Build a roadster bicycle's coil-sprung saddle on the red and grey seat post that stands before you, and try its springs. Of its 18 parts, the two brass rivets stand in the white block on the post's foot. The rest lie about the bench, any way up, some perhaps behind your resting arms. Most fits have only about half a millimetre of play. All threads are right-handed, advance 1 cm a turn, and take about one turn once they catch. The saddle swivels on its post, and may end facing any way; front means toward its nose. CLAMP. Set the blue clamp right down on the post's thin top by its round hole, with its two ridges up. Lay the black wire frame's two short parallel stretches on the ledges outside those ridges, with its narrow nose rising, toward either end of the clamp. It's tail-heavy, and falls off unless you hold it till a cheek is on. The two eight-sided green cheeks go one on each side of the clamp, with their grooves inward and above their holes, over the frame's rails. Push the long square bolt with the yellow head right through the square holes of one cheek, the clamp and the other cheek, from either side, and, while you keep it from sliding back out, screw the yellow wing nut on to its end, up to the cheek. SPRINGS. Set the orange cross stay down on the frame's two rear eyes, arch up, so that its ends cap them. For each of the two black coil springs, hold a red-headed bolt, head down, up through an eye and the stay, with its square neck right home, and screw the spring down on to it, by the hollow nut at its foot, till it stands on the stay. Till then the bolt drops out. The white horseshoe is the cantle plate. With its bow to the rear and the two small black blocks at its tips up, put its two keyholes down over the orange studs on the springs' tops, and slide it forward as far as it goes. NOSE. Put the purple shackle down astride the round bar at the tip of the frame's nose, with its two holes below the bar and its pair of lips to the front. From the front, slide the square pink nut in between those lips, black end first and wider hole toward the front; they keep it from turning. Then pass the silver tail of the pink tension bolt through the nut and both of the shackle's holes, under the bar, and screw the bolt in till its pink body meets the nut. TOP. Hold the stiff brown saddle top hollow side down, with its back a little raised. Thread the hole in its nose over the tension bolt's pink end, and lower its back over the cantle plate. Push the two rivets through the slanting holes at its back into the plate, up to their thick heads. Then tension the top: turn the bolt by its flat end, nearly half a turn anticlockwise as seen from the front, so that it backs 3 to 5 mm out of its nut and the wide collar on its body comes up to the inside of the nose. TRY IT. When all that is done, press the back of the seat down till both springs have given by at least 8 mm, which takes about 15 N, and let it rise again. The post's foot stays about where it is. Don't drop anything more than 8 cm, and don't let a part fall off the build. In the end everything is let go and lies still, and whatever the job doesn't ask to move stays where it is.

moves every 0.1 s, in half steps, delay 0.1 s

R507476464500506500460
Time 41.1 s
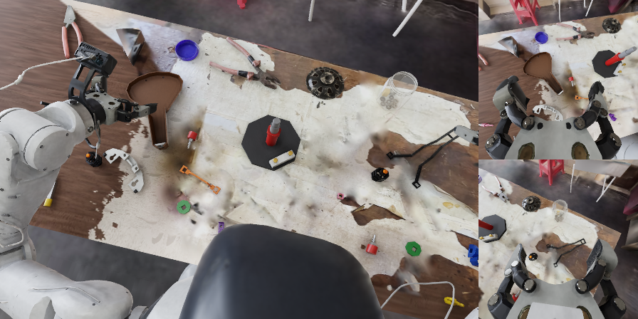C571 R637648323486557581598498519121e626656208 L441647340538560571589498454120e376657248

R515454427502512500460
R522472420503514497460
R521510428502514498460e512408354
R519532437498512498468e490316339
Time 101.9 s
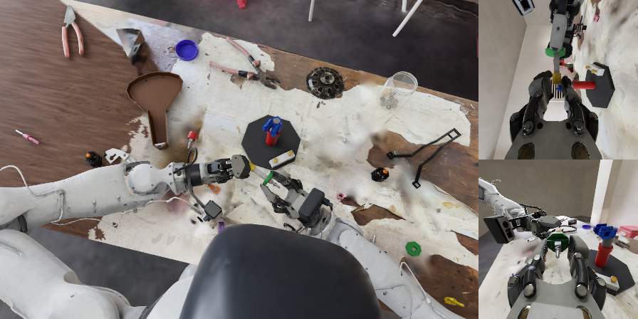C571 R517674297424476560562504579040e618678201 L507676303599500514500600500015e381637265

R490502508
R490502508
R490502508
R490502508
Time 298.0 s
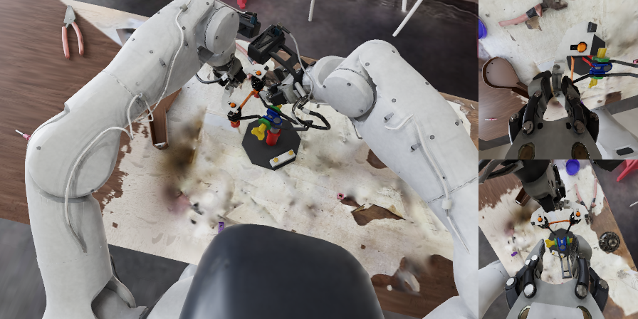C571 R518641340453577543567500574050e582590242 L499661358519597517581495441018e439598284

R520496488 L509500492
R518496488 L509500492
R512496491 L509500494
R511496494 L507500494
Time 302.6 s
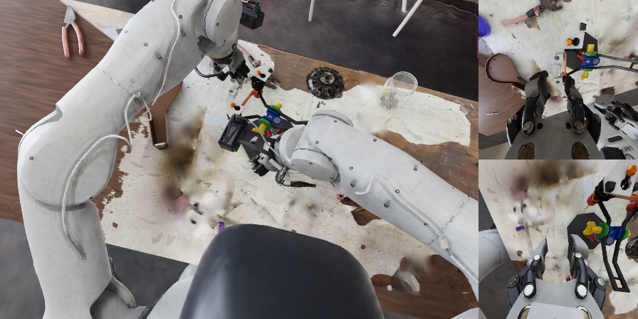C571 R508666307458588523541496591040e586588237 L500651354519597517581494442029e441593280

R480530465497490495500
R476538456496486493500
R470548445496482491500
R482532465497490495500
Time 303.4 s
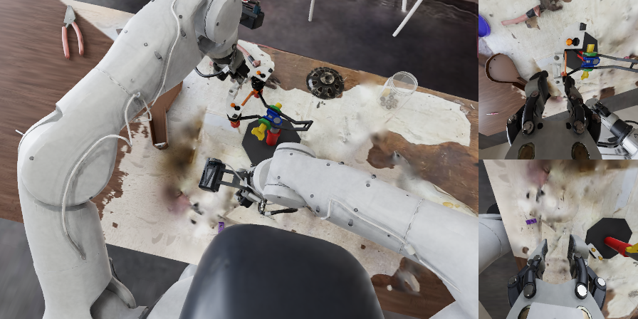C571 R499681290464592513524496597040e580588240 L500651354519597517581494442029e441593280

R479530461495488495500
R476540456496486493500
R472546447496484491500
R482530463497490495500
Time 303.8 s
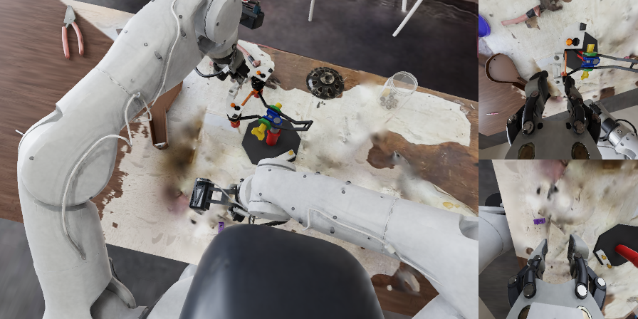C571 R495688282468594508516497599040e576590244 L500651354519597517581494442029e441593280

R485524470497492497500
R486524474499492494500
R486524472499492494500
R489518478497494497500e491512514
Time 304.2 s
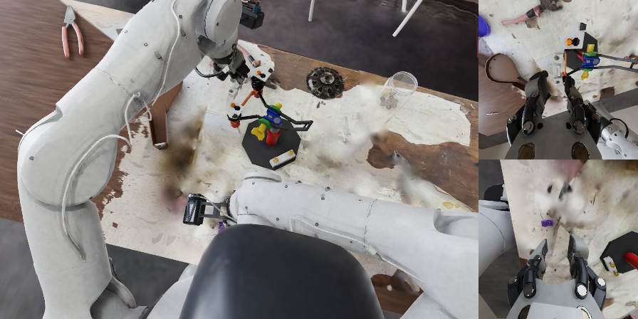C571 R492693276471596505510498599040e572591246 L500651354519597517581494442029e441593280

R490514482497494497500e495514513
R493512485
R493510487500496498500
R493512487
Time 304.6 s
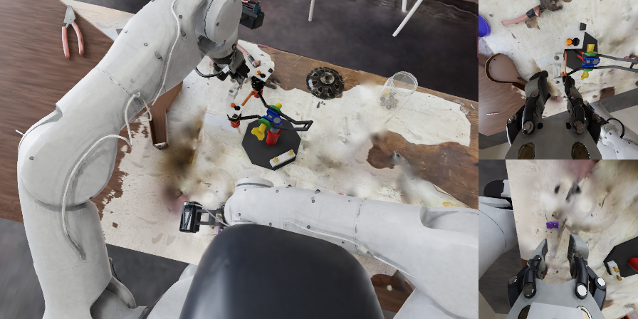C571 R490695273473596503507499600040e570593248 L500651354519597517581494442029e441593280

R491512488500496498500
R493510487
R496506491
R499504496
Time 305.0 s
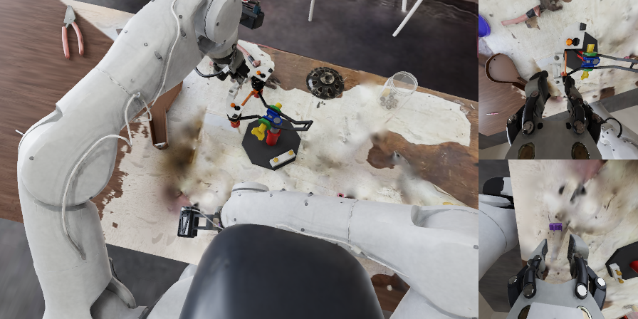C571 R489697271474597502505499600040e568593249 L500651354519597517581494442029e441593280

R500502498
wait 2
R498522498498498498500
R496540499
R496540501499500496500
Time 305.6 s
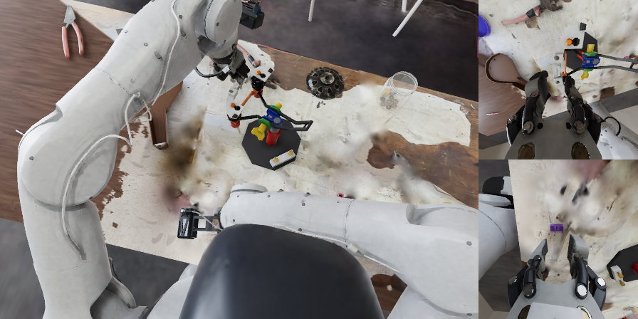C571 R488700270474597502504499600040e567594250 L500651354519597517581494442029e441593280

R498532500
R496526501
R498522502
R498518502
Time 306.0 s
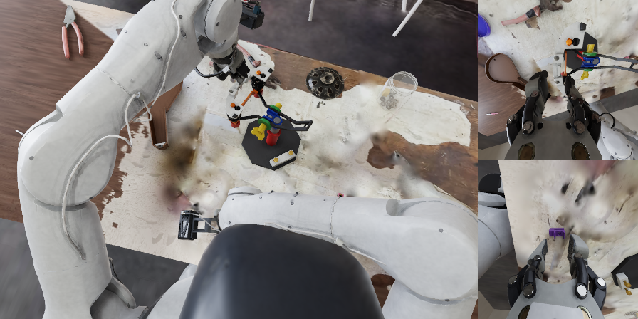C571 R488706270476597501504499600040e564597252 L500651354519597517581494442029e441593280

R498510502
R498510502
R497512503
R496514501
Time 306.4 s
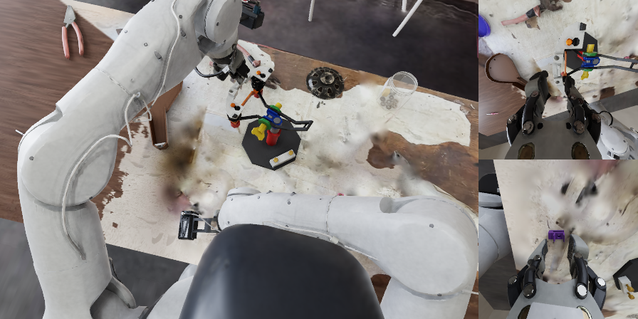C571 R487709270476597501504499600040e563598254 L500651354519597517581494442029e441593280

R496514501
R498508502500500498460e502514510
R498504502500500498460e506510507
R497500503500500502474
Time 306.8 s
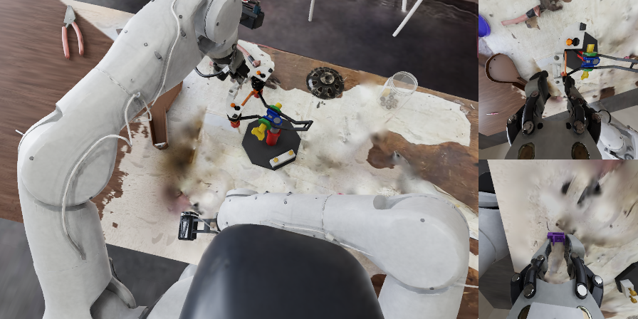C571 R487711270477597501504500600023e562600255 L500651354519597517581494442029e441593280

R500500502500500500479
R500500500500502500479
R500500500500500500479
hold
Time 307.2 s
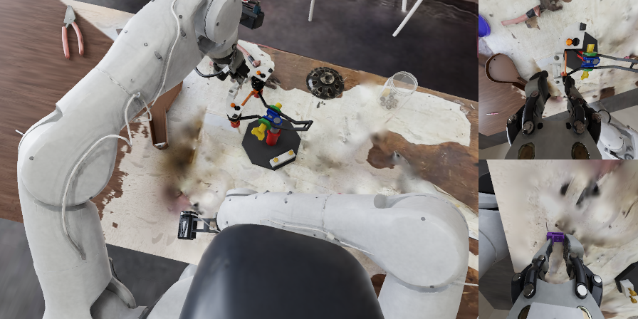C571 R487711271476597502504499600021e562601255 L500651354519597517581494442029e441593280

hold
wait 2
R500470500
R500440500
R501422504499506506490
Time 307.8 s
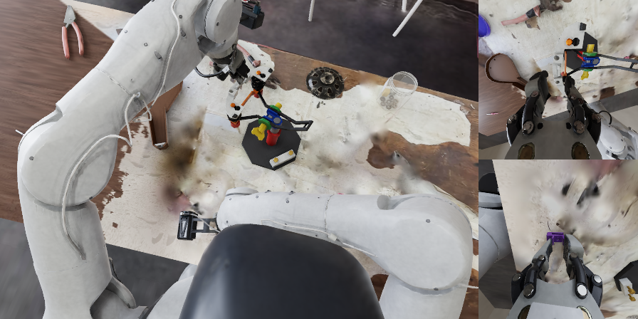C571 R487707270476597501504500600021e564599254 L500651354519597517581494442029e441593280

R505422503496512511490
R511430502492520518490e575496478
R513436501489524525490e586508480
R517446503487526527490
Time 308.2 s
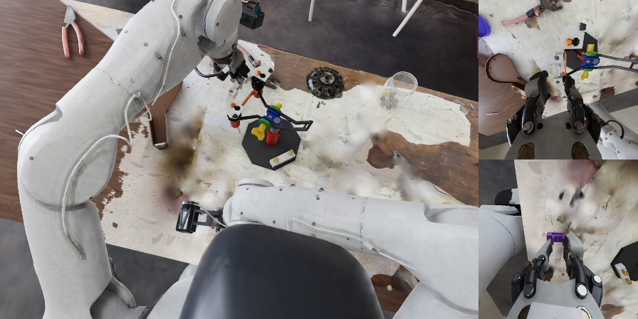C571 R488692271467594500514505599021e575596249 L500651354519597517581494442029e441593280

R518452506489526527490
R524458515489526525490
R529464520487526525490
R533470528487528527490
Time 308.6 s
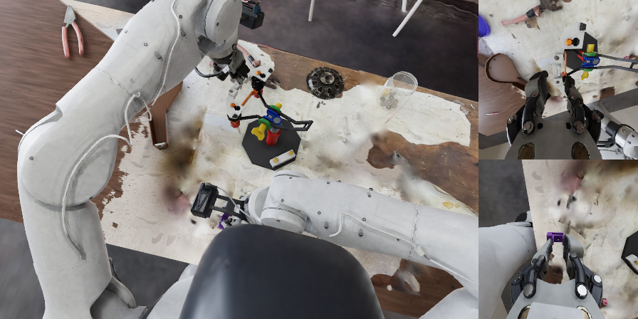C571 R492683273449586500530518594021e591599243 L500651354519597517581494442029e441593280

R535476531487528525490
R538478533485526526490e567546471
R536476535487526527490e563550470
R537476537487528527490
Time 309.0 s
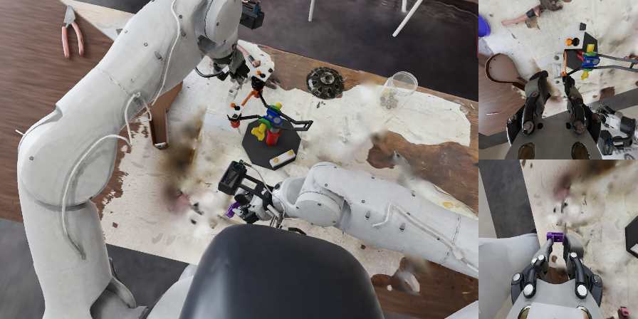C571 R499677280434575504543533584021e604606237 L500651354519597517581494442029e441593280

R537476537487528527490
R539478537487526525490
R539476537487526525490
R539476539487528527490
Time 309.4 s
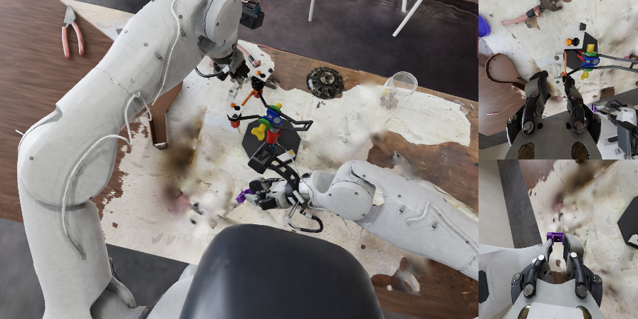C571 R506672287422562511550549572021e614613231 L500651354519597517581494442029e441593280

R539478539487528527490
R539478537487528525490
R539476537487526525490
R541476538487526527490e524538470
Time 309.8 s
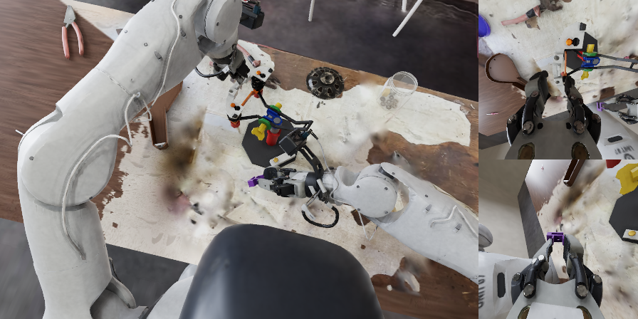C571 R514667295415548522551565556021e620620224 L500651354519597517581494442029e441593280

R541478538487528527490e522538471
R539478539487528525490
R539476537487526525490
R539476539487526527490
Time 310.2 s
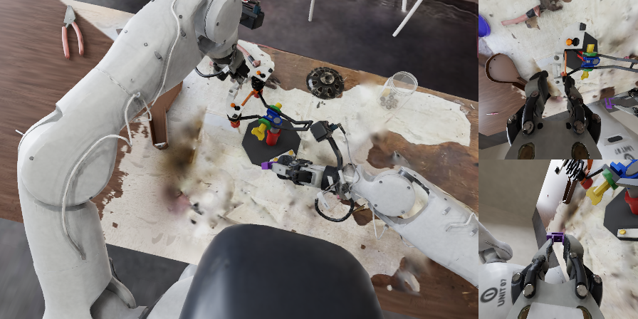C571 R522662302413534535547579540021e624626218 L500651354519597517581494442029e441593280

R541476538487528527490
R541476536487528525490
R538476535489526525490
R536476533489526525490
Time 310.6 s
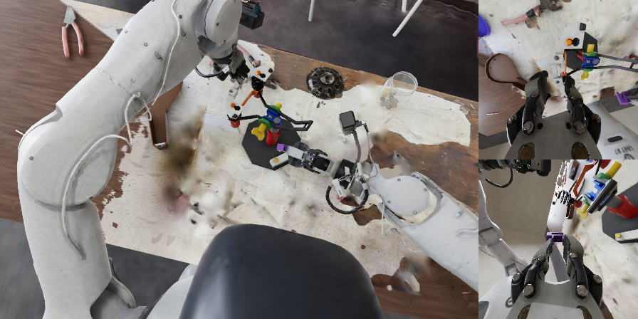C571 R530657310416521550536590523021e626629214 L500651354519597517581494442029e441593280

R536478535487526525490
R536476533487524525490
R538478535489526525490
R523486520495516515490e503516493
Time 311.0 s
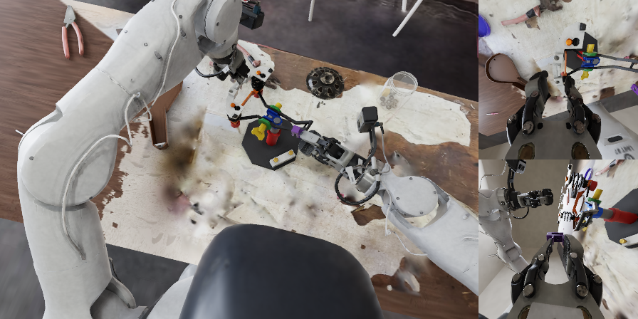C571 R538652318424511564522597509021e627632211 L500651354519597517581494442029e441593280

R517488515495512513490
R521486520491514516490
R523486520493516516490
R513492512496508509490
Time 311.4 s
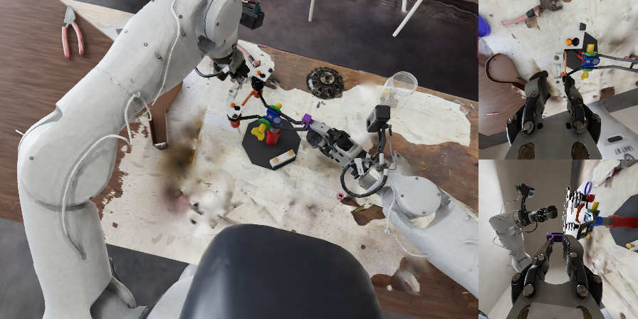C571 R543650322431506572511599502021e627634210 L500651354519597517581494442029e441593280

R505506503497504505490
R505514505
R505516503498502502490
R505516503499502504490
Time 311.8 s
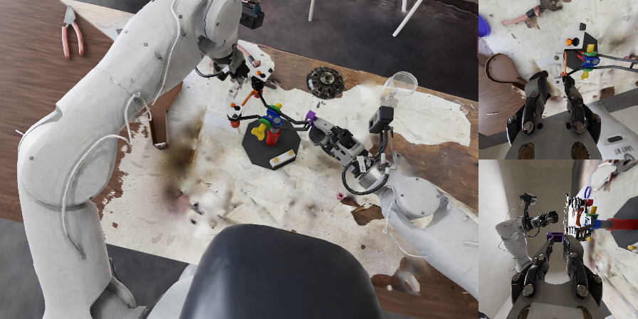C571 R544650323433505574508600500021e627634210 L500651354519597517581494442029e441593280

R507516503499504504490
R507518505
R505514503498502502490
R503508503
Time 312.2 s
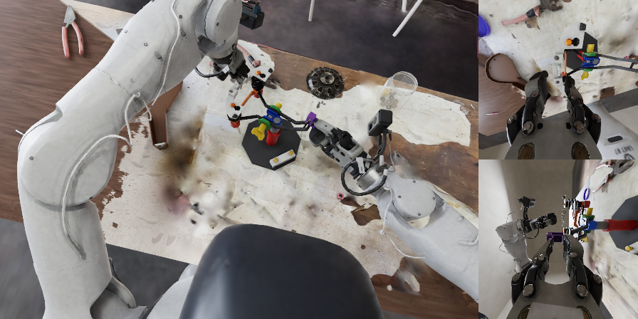C571 R545653324435504576505600500021e627635210 L500651354519597517581494442029e441593280

hold
hold
hold
R502506498500498498490
R503510495501494496490
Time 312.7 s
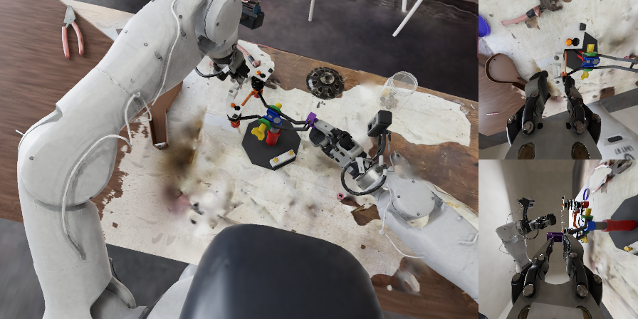C571 R546654324435504576505600499021e627635210 L500651354519597517581494442029e441593280

R503508495
R504504499
hold
hold
